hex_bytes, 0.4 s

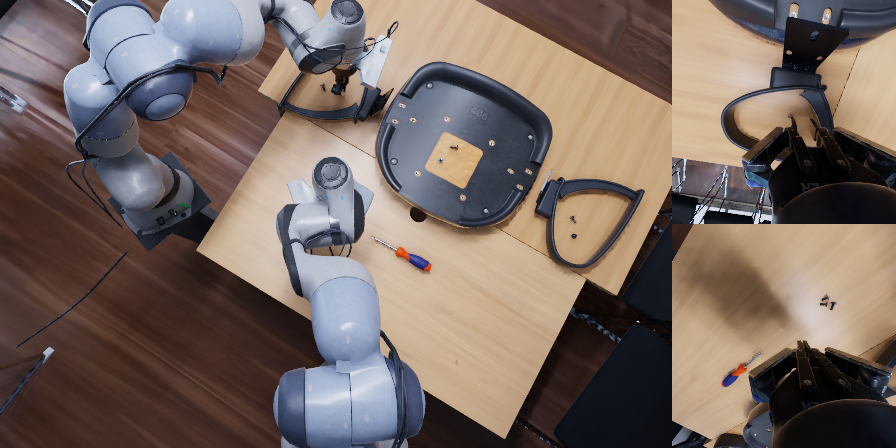R 5 1235 236, 4 100 0, -35 1 94, 6. L 22 1246 580, 0 100 -2, -32 -2 -95, 28. Camera 1347, 0 99 15, 100 0 0

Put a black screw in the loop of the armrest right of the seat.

33D4807CE7C7778A16FFB8B8C627B17EC7F6F75A14
